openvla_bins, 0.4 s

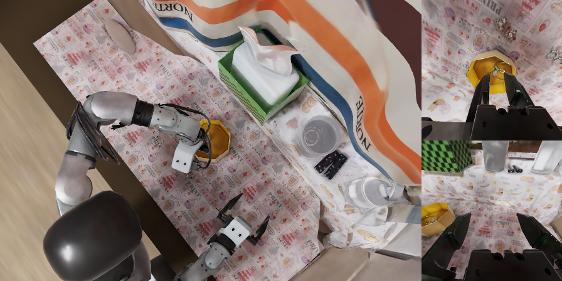R 109 174 934, 63 -66 41, 76 64 -12, 82. L -34 15 1010, 12 24 96, -91 -35 20, 24. Camera 1072, 0 -19 -98

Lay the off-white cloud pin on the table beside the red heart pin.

128 128 128 128 128 128 255 133 122 137 127 138 145 72
